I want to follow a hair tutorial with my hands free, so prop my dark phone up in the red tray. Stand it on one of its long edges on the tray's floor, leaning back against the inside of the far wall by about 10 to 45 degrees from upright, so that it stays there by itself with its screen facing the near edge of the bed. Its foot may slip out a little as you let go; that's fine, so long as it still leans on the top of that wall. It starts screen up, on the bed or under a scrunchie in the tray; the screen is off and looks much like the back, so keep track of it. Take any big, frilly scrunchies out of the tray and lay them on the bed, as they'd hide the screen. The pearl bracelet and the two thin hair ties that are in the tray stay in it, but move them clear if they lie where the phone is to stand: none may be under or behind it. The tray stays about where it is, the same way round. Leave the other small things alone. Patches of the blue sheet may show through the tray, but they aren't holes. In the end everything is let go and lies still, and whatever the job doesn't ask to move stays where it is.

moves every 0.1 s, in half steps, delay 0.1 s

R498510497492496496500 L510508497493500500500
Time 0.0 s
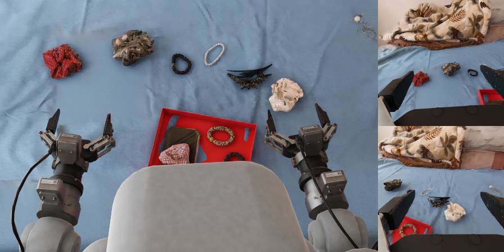C569 R552774367485529595599499516101e576747205 L445771364510527596600499490100e415743204

R495518496484492492500 L521516494486500501500
R491528494469482486500e579500541 L550530490470502503500
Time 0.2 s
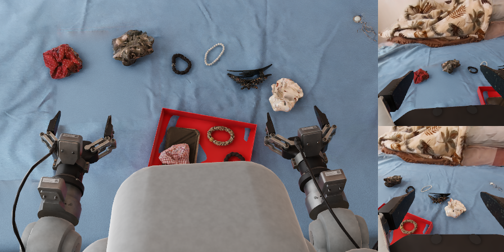C569 R552777366484534593598498518101e578747206 L446773364509531595600499490100e416743204

R487542490455476481500e605506571 L572546485456502506500
R487542492452472476500 L592542485452504504500
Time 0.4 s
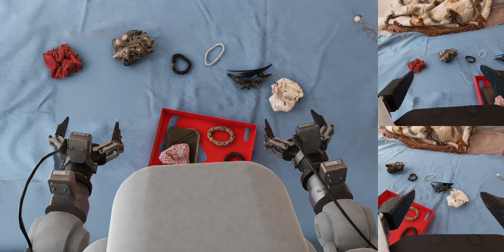C569 R551783365480549585597496525101e587746211 L451779362508546589600500491100e417746207

R484544492449470479500 L599546485450504503500
R484550492448468474500e770306789 L602546488448506504500
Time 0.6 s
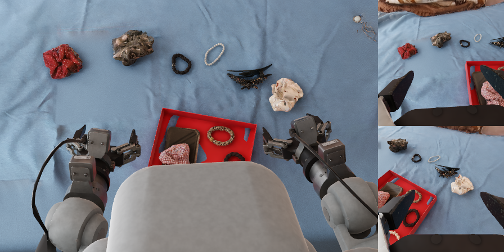C569 R549787364476564573594496535101e603743225 L460785360508560579600498491100e416752217

R493580475435466467500e705264832 L598574470434508515500e368490822
R524588472431468459500e623260821 L600594459423510521500e448492824
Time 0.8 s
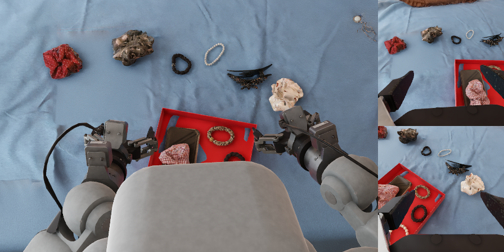C569 R541789364469573562589499545101e623733246 L469787360511569572599493491100e405754235

R561590471432474454500e558256798 L598602453415512527500e489468835
R594580479440484455500e525272740 L584590459422512527500e489410845
